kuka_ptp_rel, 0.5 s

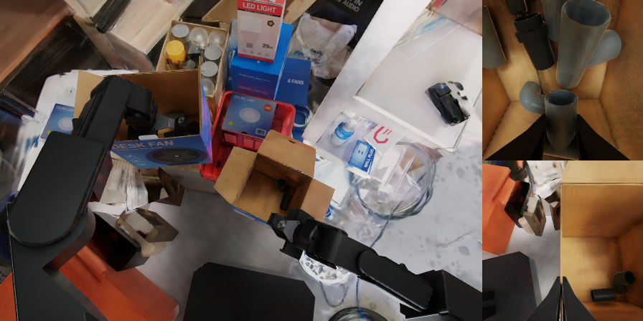R joints -56 31 72 -108 -62 5 54, 389 18 308, 19 66 -72, 96 -26 1, 2. L joints 90 -30 -112 28 61 -78 -53, 568 390 306, -6 21 -98, -98 -19 2, 29. Camera 349 86 976, 27 5 -96, 17 -99 0

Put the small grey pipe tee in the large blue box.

R: GRIP(0.0)
L: PTP_REL {A1 -1.59, A2 1.17, A3 1.68, A4 -2.69, A5 -7.90, A6 -1.12, A7 7.43}
L: GRIP(0.0)
